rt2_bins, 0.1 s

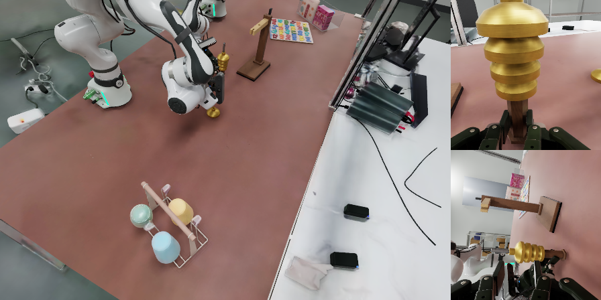R 436 -309 191, -5 97 -24, 18 -23 -96, 41. L 371 -120 41, 89 -31 -33, -33 -94 -2, 25. Camera 848 -1136 859, -22 56 -80, 89 45 7

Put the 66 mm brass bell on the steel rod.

0 129 124 124 122 115 132 135 128 128 127 128 128 128 255
